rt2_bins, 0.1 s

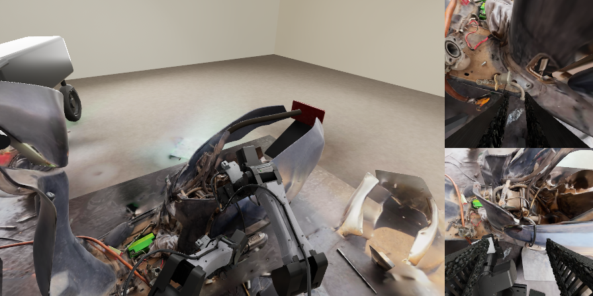R 296 -233 338, 62 5 -78, 8 -100 -1, 92. L 271 -101 64, 61 23 -76, 31 -95 -3, 27. Camera -206 107 920, 72 -44 -54, -52 -85 0

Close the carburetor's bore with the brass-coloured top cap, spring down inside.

0 128 128 128 128 128 128 4 128 128 128 128 128 128 181
